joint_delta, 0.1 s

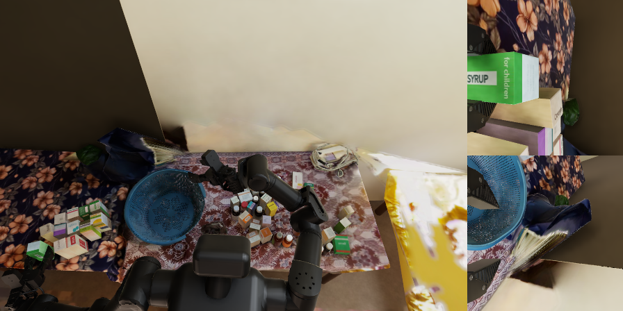R joints -68 -20 47 -107 -98 66 -37, 484 146 320, 46 69 -56, 83 -56 0, 69. L joints 16 33 82 -54 6 2 -66, 172 822 53, 88 29 -38, 31 -95 0, 47. Camera -114 -42 1305, 57 3 -82, 6 -100 1

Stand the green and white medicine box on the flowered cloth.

R500500500500500500500501 L500500500500500500500526
